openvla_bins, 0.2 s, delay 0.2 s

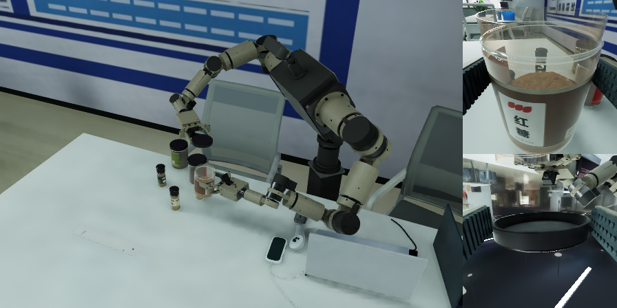R -127 -56 1839, 41 62 -67, 91 -23 34, 73. L -98 96 1801, -77 -27 58, 63 -45 63, 76. Camera 1276, 0 -83 -56

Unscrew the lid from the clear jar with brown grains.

128 128 128 128 128 128 110 128 134 127 127 124 123 131
